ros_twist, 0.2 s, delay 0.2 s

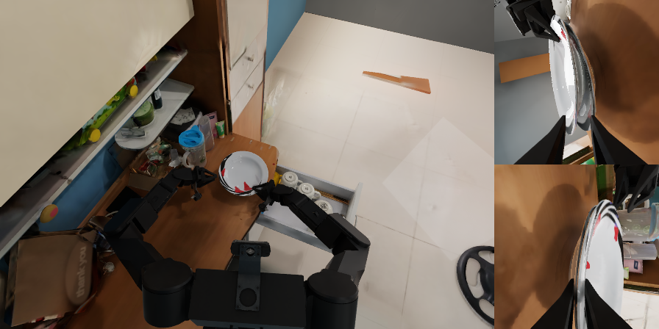R 523 3 45, 36 86 -35, 29 26 92, 11. L 547 190 85, 31 -86 -39, 0 41 -91, 26. Camera -141 -5 1199, 57 4 -82, 7 -100 0

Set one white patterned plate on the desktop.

right_twist: {linear: {x: 0.000, y: 0.000, z: 0.000}, angular: {x: 0.00, y: 0.00, z: 0.00}}
right_gripper: {position: 0.000}
left_twist: {linear: {x: 0.015, y: -0.036, z: -0.018}, angular: {x: 0.00, y: 0.00, z: 0.00}}
left_gripper: {position: 0.026}
